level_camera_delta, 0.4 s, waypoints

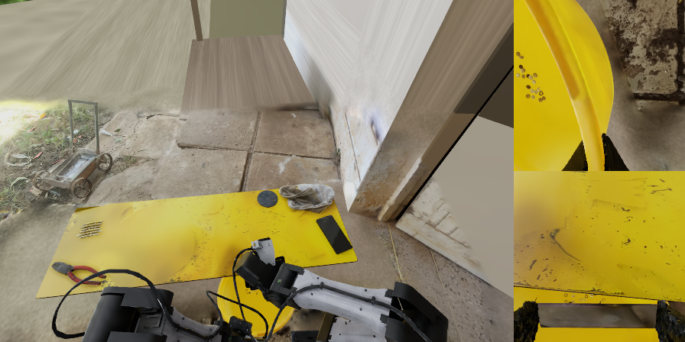R 19 779 305, -12 79 60, 98 -1 20, 77. L -39 901 152, 19 90 40, -28 44 -85, 8. Camera 868, 0 74 67, 100 0 0

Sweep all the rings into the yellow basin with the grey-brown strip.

R501502499500500499460 L500500500500500500492
